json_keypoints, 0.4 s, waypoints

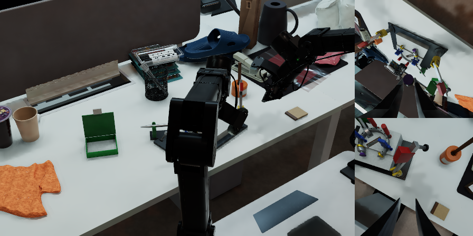R 314 -197 118, 40 24 -88, 51 -86 0, 29. L 301 52 167, 56 -27 -78, -31 80 -50, 21. Camera -506 682 918, 67 -44 -60, -56 -83 0
{"right": {"points": [266.1, -225.0, 224.3, 302.0, -175.5, 118.1, 326.7, -217.8, 118.1]}, "left": {"points": [233.8, 85.2, 261.4, 294.1, 68.9, 156.9, 306.9, 35.9, 177.6]}}

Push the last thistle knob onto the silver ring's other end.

{"right": {"points": [270.0, -229.7, 221.5, 309.8, -178.4, 117.7, 334.7, -220.1, 118.0]}, "left": {"points": [276.2, 15.1, 197.2, 342.0, 1.3, 96.6, 333.7, -27.8, 99.8]}}
